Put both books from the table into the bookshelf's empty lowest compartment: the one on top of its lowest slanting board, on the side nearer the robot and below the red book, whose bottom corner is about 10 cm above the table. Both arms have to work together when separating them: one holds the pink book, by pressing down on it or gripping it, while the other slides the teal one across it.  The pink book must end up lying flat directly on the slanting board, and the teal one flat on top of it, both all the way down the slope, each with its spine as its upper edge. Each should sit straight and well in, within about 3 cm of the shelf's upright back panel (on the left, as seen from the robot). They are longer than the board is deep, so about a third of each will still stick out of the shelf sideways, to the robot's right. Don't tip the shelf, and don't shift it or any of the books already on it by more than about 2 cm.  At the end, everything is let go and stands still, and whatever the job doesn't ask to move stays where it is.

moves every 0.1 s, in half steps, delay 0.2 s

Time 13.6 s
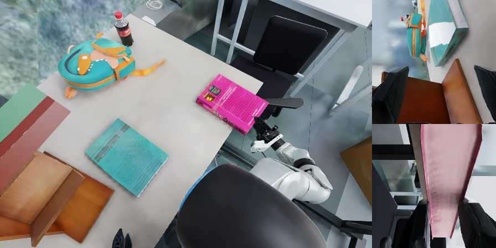C565 R568670334445504583497400503029e584634267 L460651241493524597501597476067e489620171

R501496501
R501496501
R503496500
R501496501
hold
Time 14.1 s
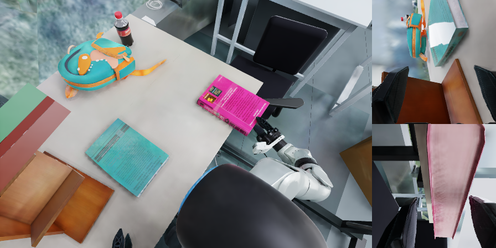C565 R568670333443504582497400503048e584633268 L460651241493524597501597476067e489620171

hold
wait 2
R486500497500508500500
R473500492500514500500
R466494493501520501500
R465490497503522500500
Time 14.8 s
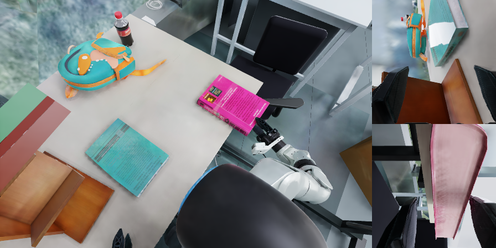C565 R567671332445505584498400504048e584634266 L460651241493524597501597476067e489620171

R463492496503522500500
R465492494501522499500
R477494496501512499460
R487496498500504497460
R494500500500498497466
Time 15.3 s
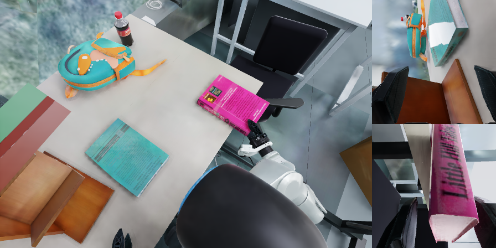C565 R560670330460503592500400503041e579637254 L460651241493524597501597476067e489620171

R494506497496498498473
R496508496496498498474
R496508496496498498474
R482482522
R468458548496498501490
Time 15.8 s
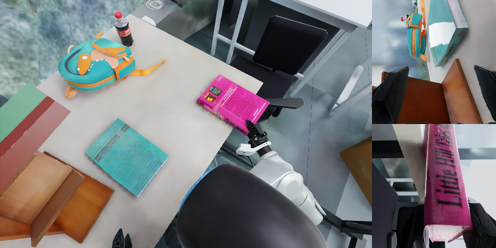C565 R559669331461502592500400502027e578638254 L460651241493524597501597476067e489620171

R458440563494496505490
R456430565497496508490
R447422549500492508490
R436414537502486509490
R420412517500476508490
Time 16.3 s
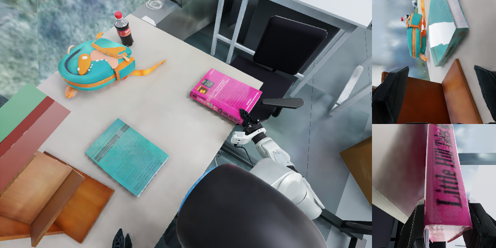C565 R552662340458509590498400509027e579638258 L460651241493524597501597476067e489620171

R408412501498470507490
R397412486497464506490
R393412479497462506490
R392410475495460507490
R393412473494460505490
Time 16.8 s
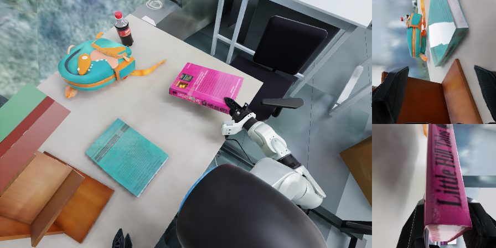C565 R533647342441514579495401515027e581637265 L460651241493524597501597476067e489620171

R395412472494460505490
R395416472491460505490
R398420469490460504490
R399424468489460502490
R407432464483462499490
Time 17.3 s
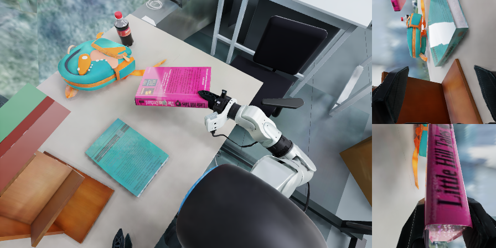C565 R509631336419519556490402519027e578636282 L460651241493524597501597476067e489620171

R411436463480460496490
R421446462478460491490
R426448462475460488490
R432454456472460482490
R435456454468458478490
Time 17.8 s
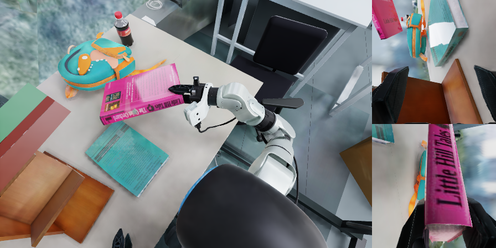C565 R489617328408530525477406526027e566628303 L460651241493524597501597476067e489620171

R440462452467458476490
R442462452466458475490
R442460452468458475490
R441456451468458475490
R463470472481474485490
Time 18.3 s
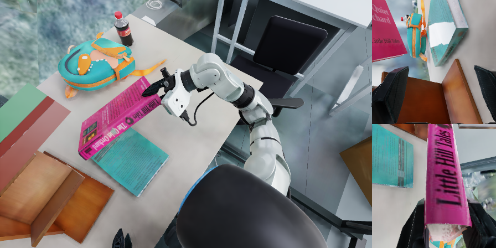C565 R474609317414549485449421534027e548615314 L460651241493524597501597476067e489620171

R485480490490490495490
R497482500
R494472497501498510490
R494470497502498511490
R496468496502498511490
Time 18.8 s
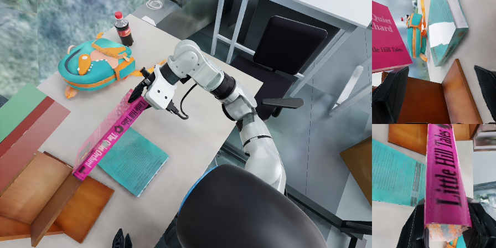C565 R469608312424556467435433535027e536610316 L460651241493524597501597476067e489620171

R496472496501498510490
R497480500501500507490
R499490501
R500496500
hold
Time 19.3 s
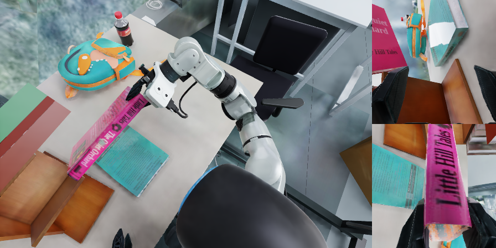C565 R468605312422553467437430534027e536609316 L460651241493524597501597476067e489620171

hold
hold
hold
R474514478490490504490
R448530458483480508490
R433544445477474510490
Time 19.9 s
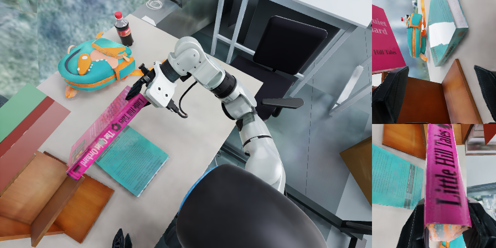C565 R468604311422552466438429534027e535610315 L460651241493524597501597476067e489620171

R433550448478476509490
R434548449478476509490
R435548451481476509490
R444544454487482507490e453508473
R452536457491484505490e457502474
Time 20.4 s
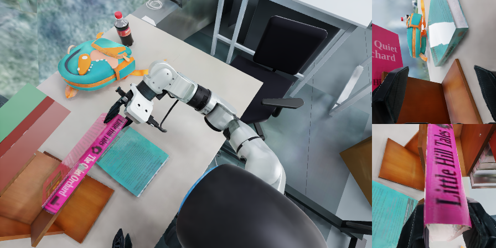C565 R453613299427537443437430535027e524616311 L460651241493524597501597476067e489620171

R465530459493488504490
R471524456496490504490
R479522465
R480524464503496500490
R490514474501496501525
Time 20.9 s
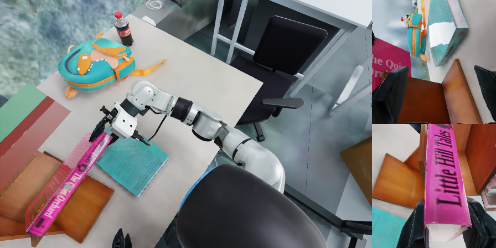C565 R444619290431530434437431535027e515618305 L460651241493524597501597476067e489620171

R496510484501498499525
R500508494501498499518
R502512493
R503512494
R503510492
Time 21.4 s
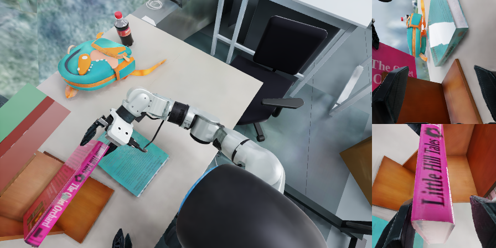C565 R441620287431528434438430535050e514619304 L460651241493524597501597476067e489620171

R502508493
R519502521
R538494544
R546492556500504500500
R545492551500506500500
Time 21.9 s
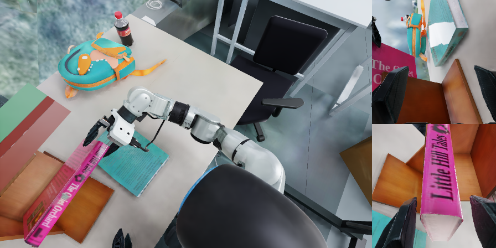C565 R443622288432531434436430533050e515619305 L460651241493524597501597476067e489620171

R538512538504514496505
R533530530506522492505
R528554518510532488508
R521568511515538484506
R517572506518540484508
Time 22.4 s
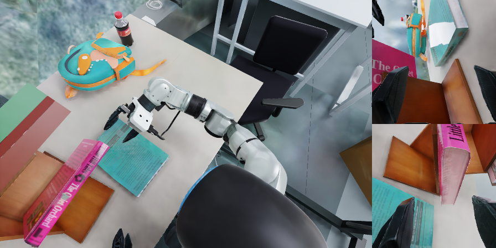C565 R453626299426536443437433539055e526623309 L460651241493524597501597476067e489620171

R514572509519542482506
R503566503520544487508
R494560497523546490506
R477550481526546495509
R466544472530546500506
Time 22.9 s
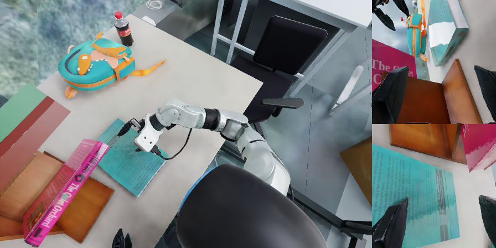C565 R456643299420552472441435548068e535630308 L460651241493524597501597476067e489620171

R455538466532546503509
R452530468535548506506
R471520486524534502500
R491512511516520499500
R501500521508510500500
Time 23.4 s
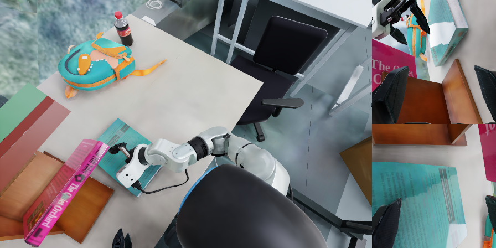C565 R447652288416555506455426550080e524635300 L460651241493524597501597476067e489620171

R498494510506504503500
R498494507
R498494507
R498496504
hold
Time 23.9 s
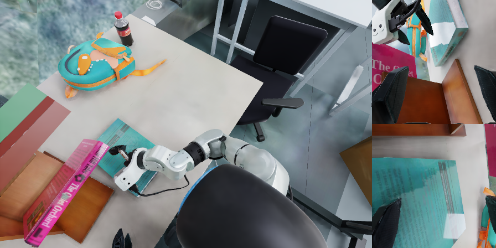C565 R447653290418555514458424549080e522636298 L460651241493524597501597476067e489620171

hold
hold
hold
R500516500
R500532500
R500538500
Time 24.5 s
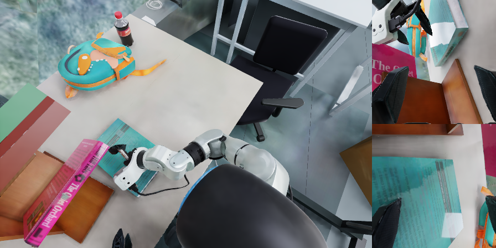C565 R447653290417554515459423549080e522636298 L460651241493524597501597476067e489620171

R499534499
R499532496
R502536496
R504534496496498496500
R509530498495500491500
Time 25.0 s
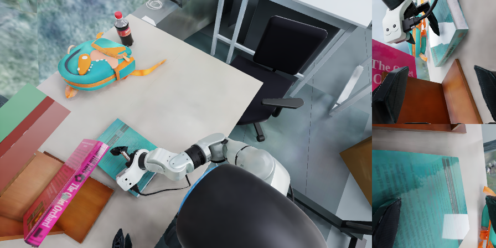C565 R446658291415551516462421548080e524639296 L460651241493524597501597476067e489620171

R513528496495500488500
R513528496495500488500
R520526498496500490500
R527526502495500488500
R546526512495500488500
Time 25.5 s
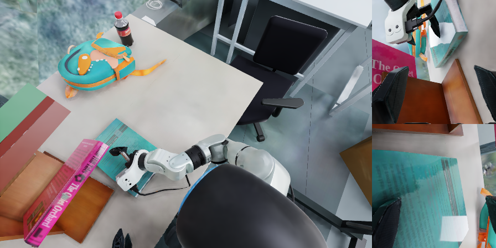C565 R445658291414548516463420547080e525640296 L460651241493524597501597476067e489620171

R561528522495500488500
R581528534493502487500
R592528540494504484500
R600528543492504483500
R602528539492504483500
